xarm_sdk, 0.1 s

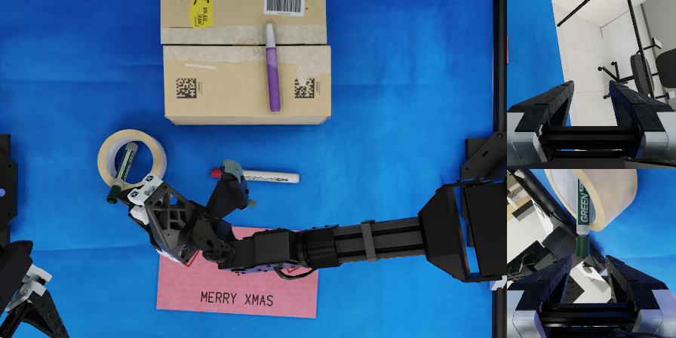R -21 168 92, 31 77 -56, -65 -26 -72, 39. L -209 241 201, -62 -69 -37, -64 18 75, 40. Camera 10 -4 851, 3 -2 -100, 0 -100 2
right.set_servo_cartesian([-20.6, 168.0, 91.7, -127.8, 24.9, -39.7])
right.set_gripper_position(603)
left.set_servo_cartesian([-208.8, 240.7, 200.6, 116.3, -33.8, -57.4])
left.set_gripper_position(605)

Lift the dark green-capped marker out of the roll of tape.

right.set_servo_cartesian([-20.5, 168.0, 95.8, -127.4, 25.2, -39.5])
right.set_gripper_position(611)
left.set_servo_cartesian([-211.7, 242.6, 204.4, 114.7, -33.0, -56.7])
left.set_gripper_position(612)
